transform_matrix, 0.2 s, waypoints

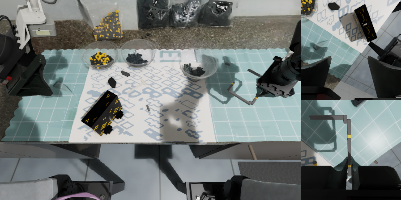R 305 -365 126, 32 -31 -90, -67 -74 2, 6. L 271 262 252, 26 -42 -87, -84 -54 1, 86. Camera 54 -7 550, 46 1 -89, 1 -100 -1
right matrix: 0.670 -0.672 0.315 0.305 -0.596 -0.740 -0.312 -0.365 0.443 0.021 -0.896 0.126; gripper: 0.006
left matrix: 0.471 -0.844 0.256 0.271 -0.734 -0.536 -0.416 0.262 0.488 0.008 -0.873 0.252; gripper: 0.086

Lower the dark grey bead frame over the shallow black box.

right matrix: 0.351 -0.918 0.182 0.327 -0.793 -0.395 -0.464 -0.430 0.498 0.019 -0.867 0.143; gripper: 0.000
left matrix: 0.469 -0.844 0.261 0.271 -0.732 -0.536 -0.421 0.262 0.495 0.006 -0.869 0.252; gripper: 0.087
